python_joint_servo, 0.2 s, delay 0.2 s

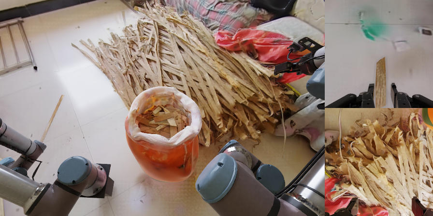R joints 46 -127 110 -95 -69 -42, 379 -442 745, 51 1 -86, -4 100 -1, 88. L joints 158 -30 118 -149 -70 31, -83 789 33, -48 -31 -82, -55 84 0, 30. Camera -150 50 1265, 53 0 -85, 5 -100 2
right.servo_j([0.796, -2.214, 1.919, -1.662, -1.208, -0.732])
right.gripper.move(0.088)
left.servo_j([2.763, -0.515, 2.066, -2.600, -1.227, 0.538])
left.gripper.move(0.030)

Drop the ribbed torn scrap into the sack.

left.servo_j([2.768, -0.499, 2.072, -2.618, -1.222, 0.547])
